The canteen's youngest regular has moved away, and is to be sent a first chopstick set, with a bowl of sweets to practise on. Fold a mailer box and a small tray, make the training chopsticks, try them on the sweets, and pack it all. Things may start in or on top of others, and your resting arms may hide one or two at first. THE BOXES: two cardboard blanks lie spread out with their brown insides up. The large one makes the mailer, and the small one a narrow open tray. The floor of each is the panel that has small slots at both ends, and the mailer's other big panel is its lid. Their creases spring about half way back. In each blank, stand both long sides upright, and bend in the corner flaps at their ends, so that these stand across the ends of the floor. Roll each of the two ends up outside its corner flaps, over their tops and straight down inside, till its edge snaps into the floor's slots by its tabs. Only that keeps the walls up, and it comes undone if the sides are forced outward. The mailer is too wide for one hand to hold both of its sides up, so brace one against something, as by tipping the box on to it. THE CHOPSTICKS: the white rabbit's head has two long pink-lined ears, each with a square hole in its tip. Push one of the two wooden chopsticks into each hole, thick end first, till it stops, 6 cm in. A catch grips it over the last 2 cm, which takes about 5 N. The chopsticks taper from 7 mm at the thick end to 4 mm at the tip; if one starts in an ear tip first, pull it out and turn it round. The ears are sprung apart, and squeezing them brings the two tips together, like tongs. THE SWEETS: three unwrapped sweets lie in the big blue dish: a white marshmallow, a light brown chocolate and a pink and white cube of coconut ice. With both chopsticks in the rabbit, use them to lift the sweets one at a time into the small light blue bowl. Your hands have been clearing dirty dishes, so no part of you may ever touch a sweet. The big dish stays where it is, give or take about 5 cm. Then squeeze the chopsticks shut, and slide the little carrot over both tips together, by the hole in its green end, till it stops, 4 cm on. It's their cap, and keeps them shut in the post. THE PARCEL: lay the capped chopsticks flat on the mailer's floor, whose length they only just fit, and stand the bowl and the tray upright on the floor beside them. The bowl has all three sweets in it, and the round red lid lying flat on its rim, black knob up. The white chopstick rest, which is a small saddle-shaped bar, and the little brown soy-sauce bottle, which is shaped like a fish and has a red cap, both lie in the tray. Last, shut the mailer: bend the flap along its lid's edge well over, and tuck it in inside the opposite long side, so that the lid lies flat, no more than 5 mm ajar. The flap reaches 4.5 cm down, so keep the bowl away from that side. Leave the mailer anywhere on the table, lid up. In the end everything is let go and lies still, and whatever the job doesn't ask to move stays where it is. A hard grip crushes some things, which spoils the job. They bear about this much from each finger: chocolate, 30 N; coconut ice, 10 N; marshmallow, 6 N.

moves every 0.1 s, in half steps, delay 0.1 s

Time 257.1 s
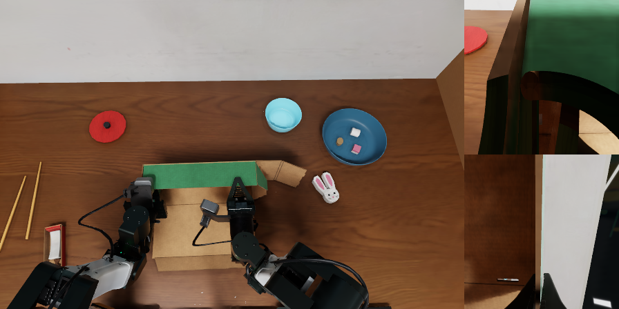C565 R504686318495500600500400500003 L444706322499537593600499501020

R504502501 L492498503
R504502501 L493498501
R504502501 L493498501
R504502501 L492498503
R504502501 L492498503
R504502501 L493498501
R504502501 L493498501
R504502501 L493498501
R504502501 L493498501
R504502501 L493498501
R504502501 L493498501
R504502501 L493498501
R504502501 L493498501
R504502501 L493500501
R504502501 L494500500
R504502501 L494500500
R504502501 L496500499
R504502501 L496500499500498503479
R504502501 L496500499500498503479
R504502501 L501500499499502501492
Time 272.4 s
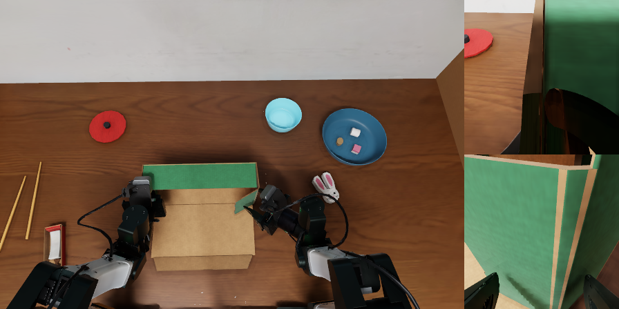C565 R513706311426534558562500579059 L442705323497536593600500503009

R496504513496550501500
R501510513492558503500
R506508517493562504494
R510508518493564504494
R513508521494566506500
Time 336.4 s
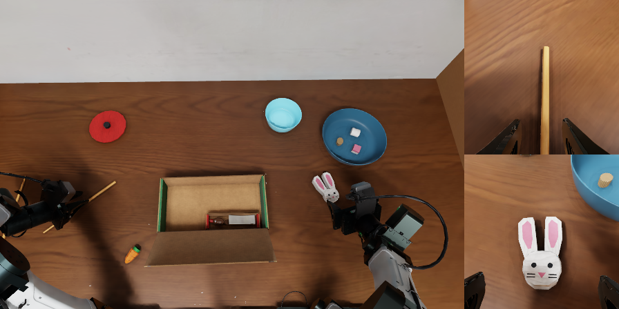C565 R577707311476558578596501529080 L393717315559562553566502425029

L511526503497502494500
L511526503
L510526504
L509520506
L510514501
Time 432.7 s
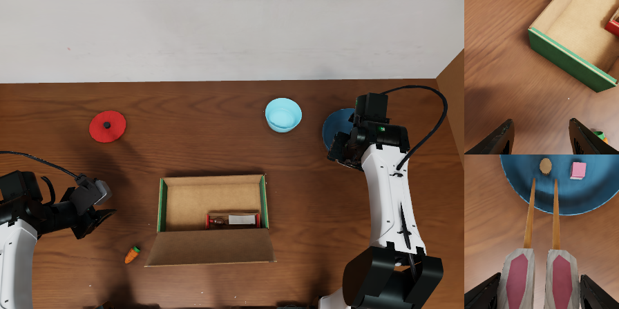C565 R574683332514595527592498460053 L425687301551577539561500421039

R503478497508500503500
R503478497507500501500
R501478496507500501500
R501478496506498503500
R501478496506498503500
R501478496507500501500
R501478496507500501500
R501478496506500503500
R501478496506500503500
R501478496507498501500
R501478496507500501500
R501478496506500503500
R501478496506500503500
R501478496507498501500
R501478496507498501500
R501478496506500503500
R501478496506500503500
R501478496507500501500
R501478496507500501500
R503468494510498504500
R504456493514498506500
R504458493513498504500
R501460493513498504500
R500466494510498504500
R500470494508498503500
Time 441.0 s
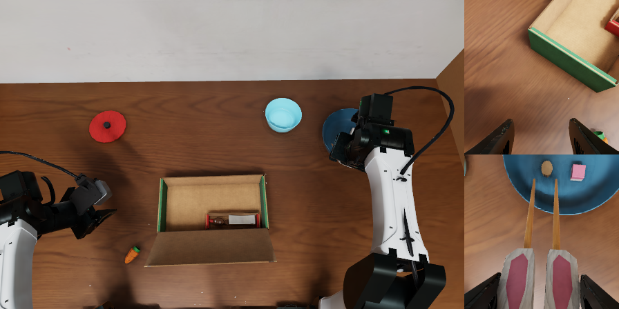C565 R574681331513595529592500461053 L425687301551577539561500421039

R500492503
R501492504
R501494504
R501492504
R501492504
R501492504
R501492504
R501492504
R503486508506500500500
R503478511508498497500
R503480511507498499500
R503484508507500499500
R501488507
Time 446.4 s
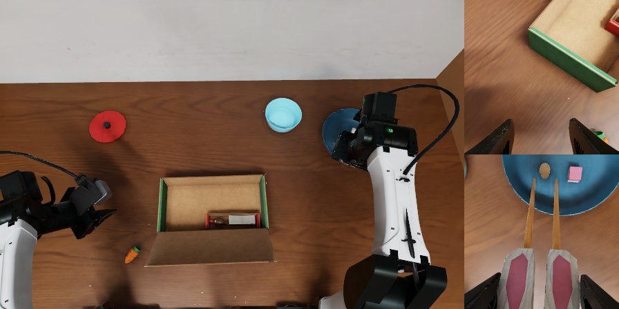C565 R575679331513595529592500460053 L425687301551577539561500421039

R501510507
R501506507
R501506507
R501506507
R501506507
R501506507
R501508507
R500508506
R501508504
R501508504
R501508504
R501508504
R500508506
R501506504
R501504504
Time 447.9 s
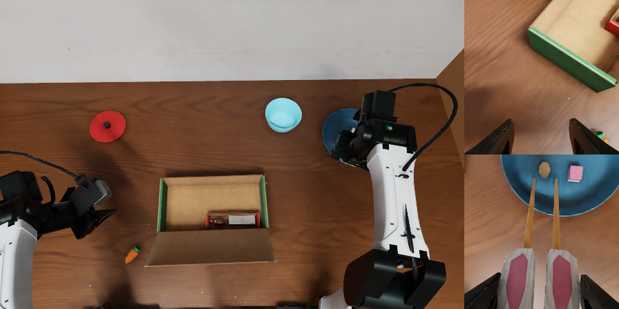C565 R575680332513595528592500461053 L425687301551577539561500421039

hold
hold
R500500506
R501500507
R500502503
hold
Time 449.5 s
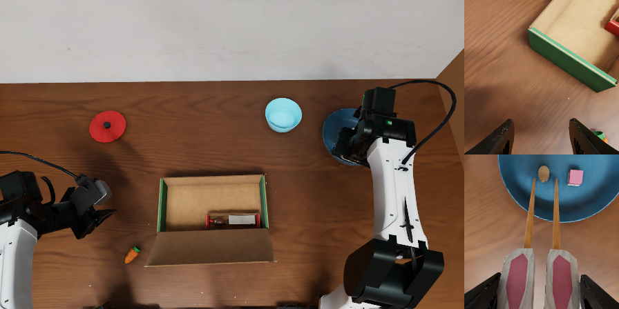C565 R577682334512595527592499460053 L425687301551577539561500421039

R506500517
R506500514
R503502508
R500498506
R499498504
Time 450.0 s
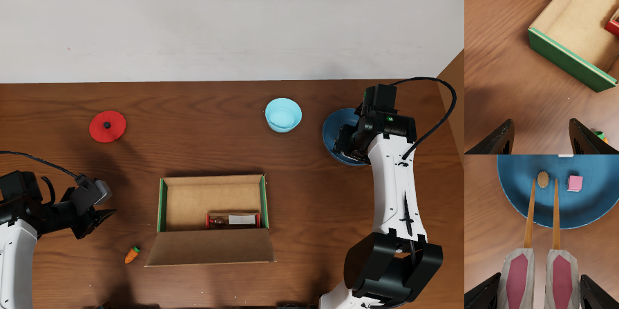C565 R578682337513595527592499460053 L425687301551577539561500421039

R497498503
hold
hold
R499498501501500501494
R499498501501500501494
R499498501501500501495
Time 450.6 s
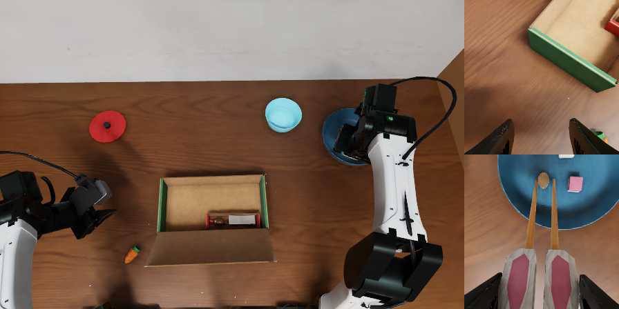C565 R578682337512595527592499460051 L425687301551577539561500421039

hold
hold
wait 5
R500490503
R500482503
R501474504
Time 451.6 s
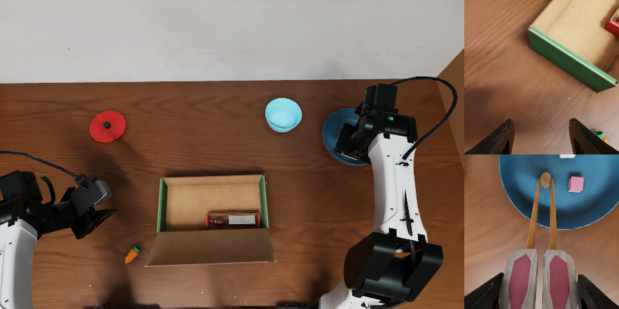C565 R578681337512595528592500461050 L425687301551577539561500421039

R501472504
R500464503
R496456501
R486454509
R476456513
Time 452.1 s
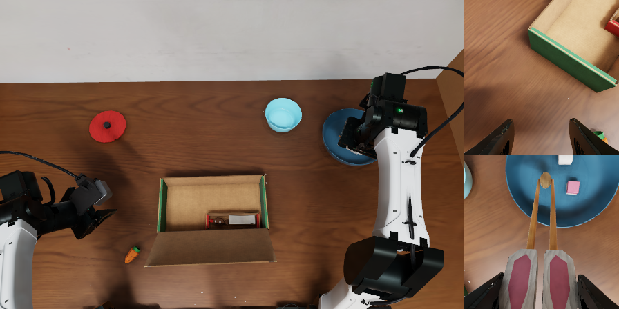C565 R578673337512595528592500461050 L425687301551577539561500421039

R466464517
R456466521
R469480517
R484494510
R496504501499506499500
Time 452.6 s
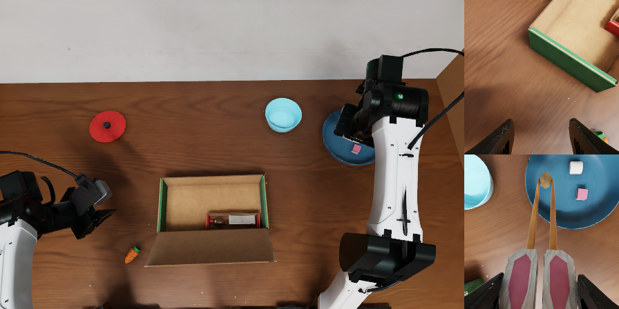C565 R572664340510595529593501462050 L425687301551577539561500421039

R497506500
R497506500
R497506500
R497506500
R497506500
R497506500
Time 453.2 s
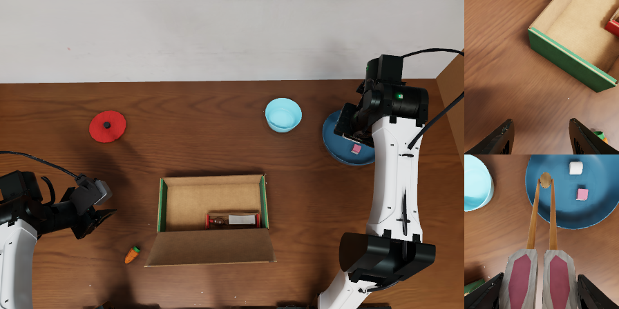C565 R572664340511595529592502461050 L425687301551577539561500421039

R497506500
R497504500
hold
hold
hold
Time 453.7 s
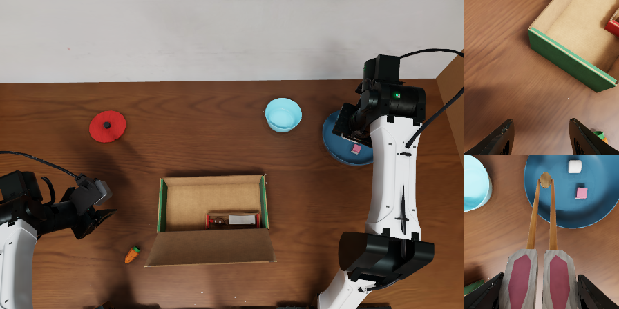C565 R572665340512595528592501460050 L425687301551577539561500421039

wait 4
R475488511501486499500
R449476523504474499500
R453474524507474499500
R446480528508468500500
R438488531508462500500
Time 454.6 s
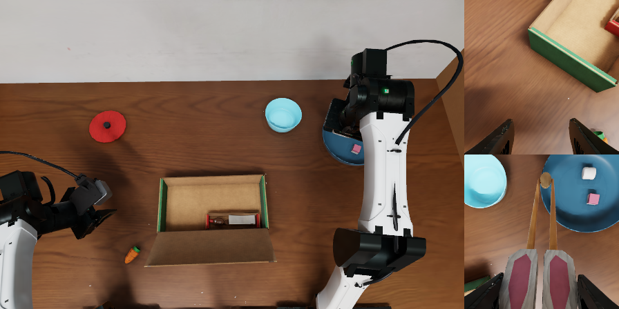C565 R565662343510595531595500468050 L425687301551577539561500421039

R425500536507456501500
R427508534507456501500
R439508530507462501500
R463504517504474501500
R470514513503478503500
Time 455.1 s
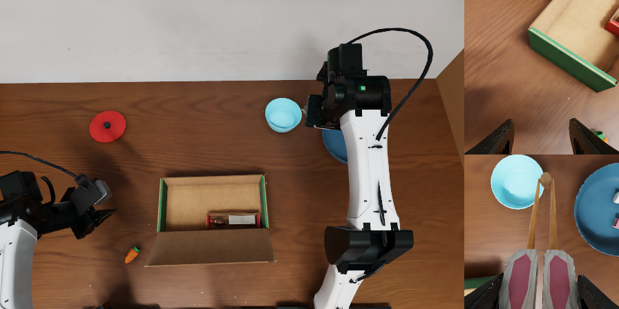C565 R553662348504593537599500489050 L425687301551577539561500421039

R473518516503480503500
R470524510500480503500
R472522506499482501500
R476520504499484501500
R477518503500484503500
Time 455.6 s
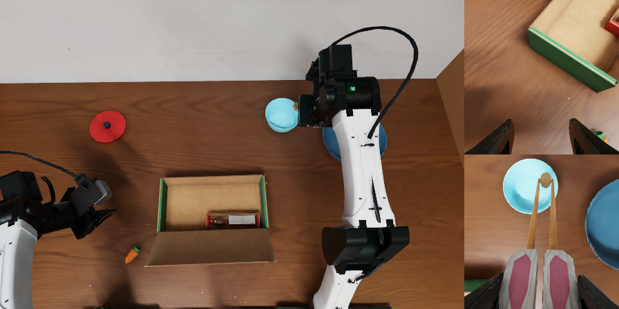C565 R549664351501592539600500498050 L425687301551577539561500421039

R479518504500484503500
R477516503500484503500
R479510501500486503500
R484508499500490503500
R489506497500492503500
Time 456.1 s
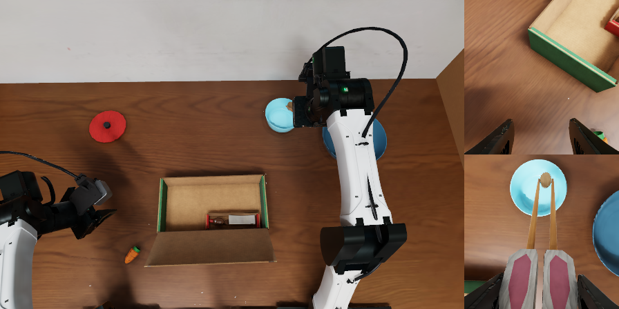C565 R547666352499592540600500503050 L425687301551577539561500421039

R492506497500492503500
R493504496500492503500
R492502497500492503500
R492502497500494503500
R492500497500494503500
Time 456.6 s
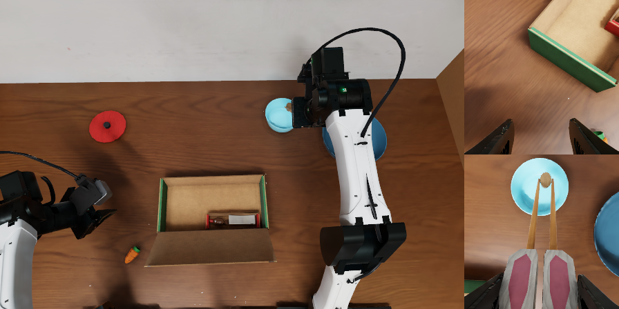C565 R546667352499592539600499504050 L425687301551577539561500421039

R492500497500494503500
R493500499500494503500
R494500497500494503500
R494500497500494503500
R493500499500494503500
R493500499500494503500
R494500497500494503500
R493500499500494503500
R493500499500494503500
R493500499500494503500
R493500499500494503500
R493500499500494503500
R494500497500494503500
R496500499
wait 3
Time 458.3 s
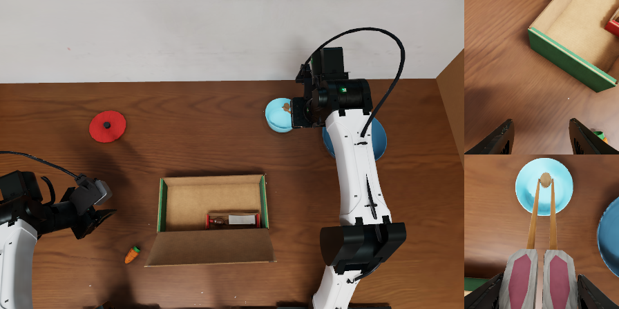C565 R545667352497592539600501506049 L425687301551577539561500421039

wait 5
R493512504
R486522511
R479528516
R475532517
R480540517496504499500
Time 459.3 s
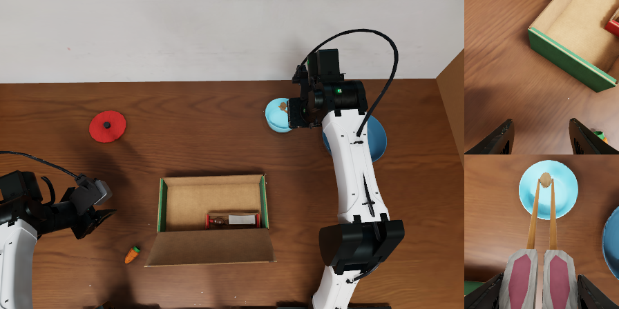C565 R543669354496591540600501508049 L425687301551577539561500421039

R489550514492506500500
R496544510492506500500
R499538510492506500500
R499532510493506499500
R500532511493506499500
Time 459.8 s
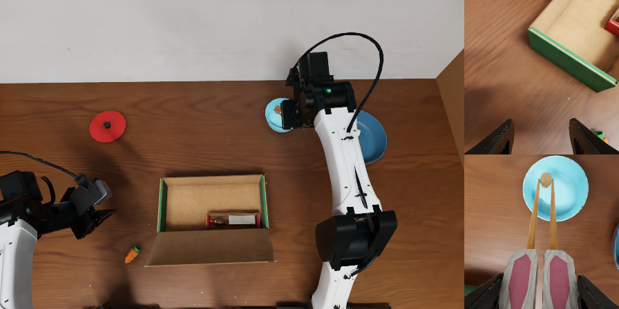C565 R541675356495593537600502509049 L425687301551577539561500421039

R500522511494504500500
R499518510
R499512510
R500512508
R499518507
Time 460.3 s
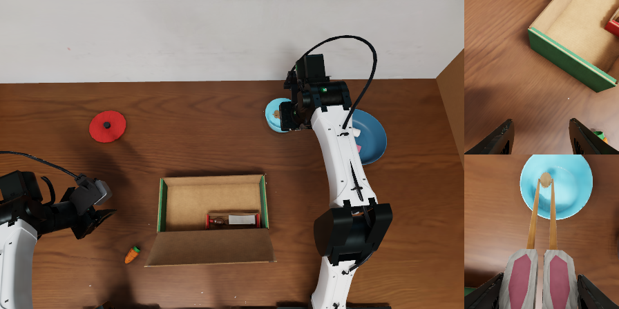C565 R541679357495594535600502508049 L425687301551577539561500421039

R501520501
R500512500
R501504501
hold
hold
R501502501500504500504
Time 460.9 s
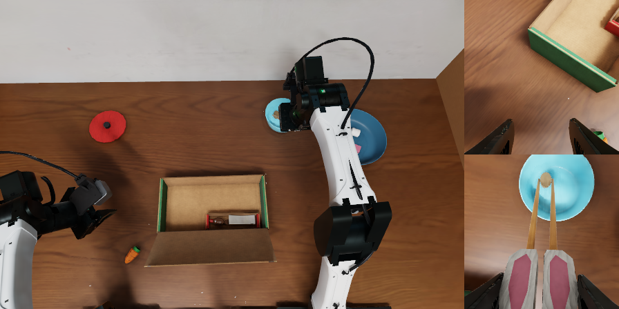C565 R541681357496594534600502508049 L425687301551577539561500421039

hold
hold
hold
hold
hold
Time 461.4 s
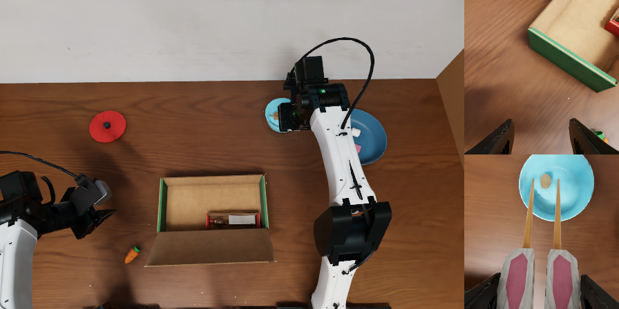C565 R541681357495594535600502508054 L425687301551577539561500421039

hold
hold
hold
hold
R500488500
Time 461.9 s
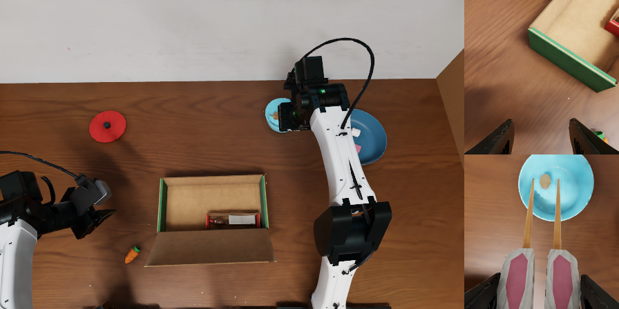C565 R541681357495594534600502507054 L425687301551577539561500421039

R500474500
R500446497506500497500
R500420500514500500500
R516406487514506500500
R531394472511512500500
R549396464511520500500
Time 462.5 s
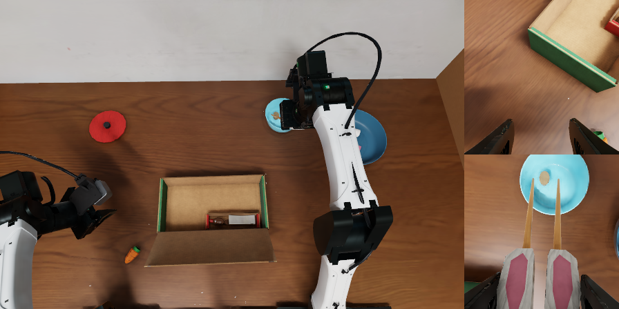C565 R541675354496595532600502506054 L425687301551577539561500421039

R565400463514526500500
R578410459513530501500
R580418453511532500500
R579426449511532500500
R576436446510530499500
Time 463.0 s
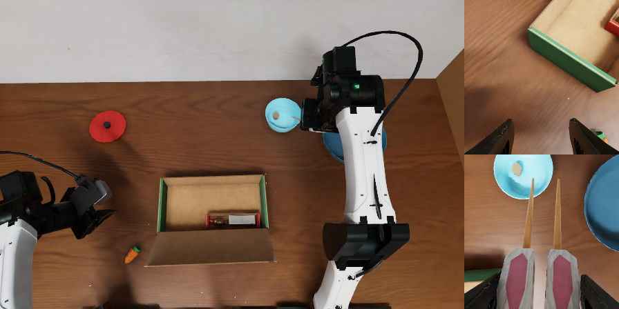C565 R553665347501595532599502489054 L425687301551577539561500421039

R578456439504530499500
R578474436501532499500
R576486438500532500500
R575494442501530499500
R573498446504530499500
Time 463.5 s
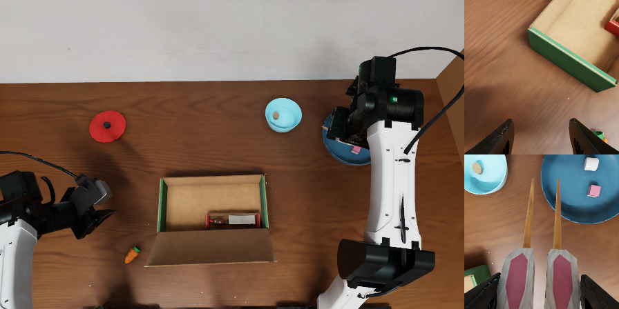C565 R568663336507595529595502469054 L425687301551577539561500421039

R566500447501526499500
R547492459503520497500
R537496469504514499500
R530500473506512497500
R530502473504512499500
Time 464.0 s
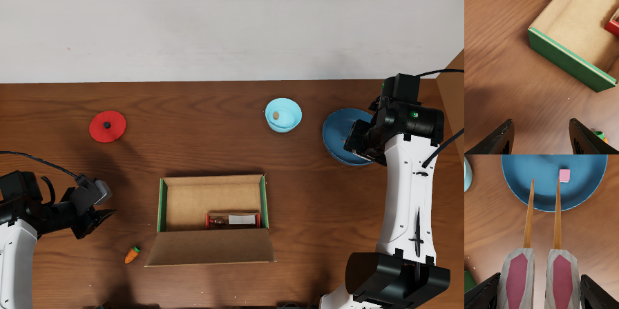C565 R578668329511596526590501456054 L425687301551577539561500421039

R524498476504510499500
R521494479506508497500
R515486482506506497500
R511484486507506496500
R510486490507504496500
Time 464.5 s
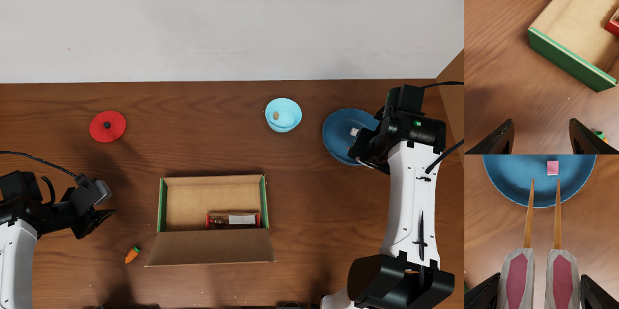C565 R582672327512596524588501452054 L425687301551577539561500421039

R508492489506504497500
R508494489506502497500
R507492490506502497500
R508484491507502496500
R508478491507502496500
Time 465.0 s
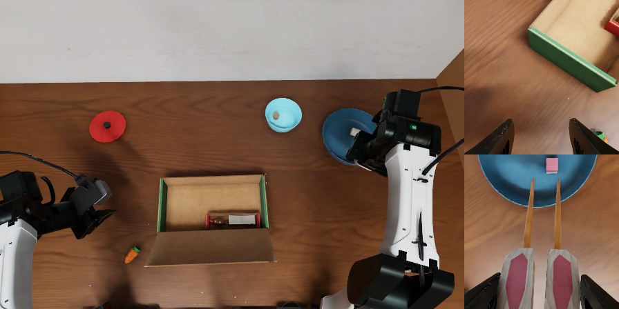C565 R582675327512596524587501452054 L425687301551577539561500421039

R508474491507502496500
R508474491507502496500
R508474491506502497500
R508474491506502497500
R508474491506502497500
R508474491507502496500
R508474491507502496500
R508474491506502497500
R508474491506502497500
R508474491506502497500
R508474491506502497500
R508474491506502497500
R508474491506502497500
R508474491506502497500
R507476493506502497500
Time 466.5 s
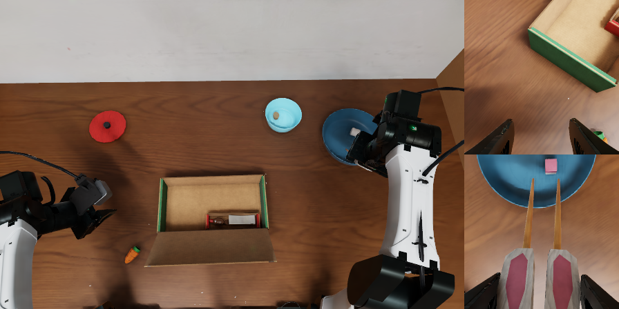C565 R582675326512596524587501451054 L425687301551577539561500421039

R503480497506500497500
R503488500
R501494501
R501496501
R501496501
R503496500
R501496501
R501496501
R511502500501494499500
R521510499501488499500
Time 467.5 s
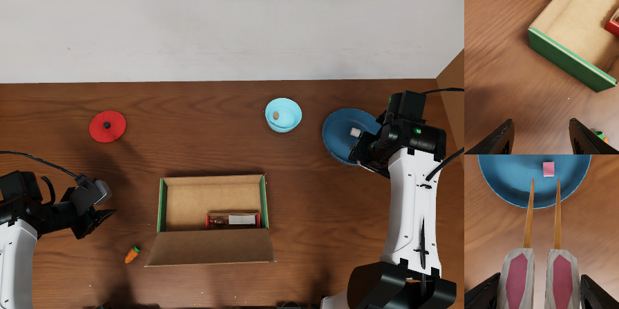C565 R583673325513596526587502451054 L425687301551577539561500421039

R518510499501488499500
R508520497499488501500
R500524500499488501500
R500524500500488503500
R497522500500490503500
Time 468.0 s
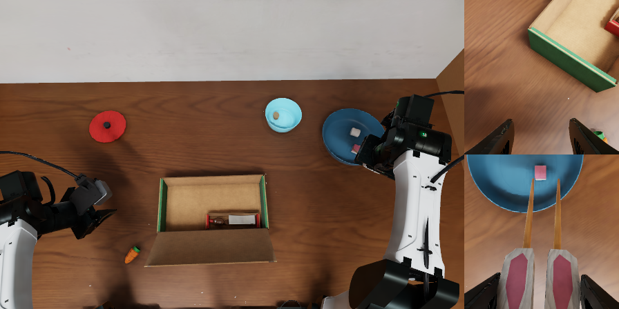C565 R587675325514595527588500453054 L425687301551577539561500421039

R496520501500492503500
R493520501501494501500
R493522501501494501500
R493516499500494503500
R492510500500494503500
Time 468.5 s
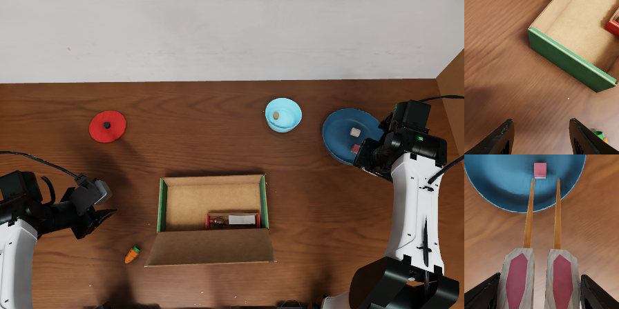C565 R587679325514595527589500454054 L425687301551577539561500421039

R493506501500494503500
R493506501
R493506501
R493506501
R493506501
R493504501
R493506501
R494504500
R496504501
R496504501
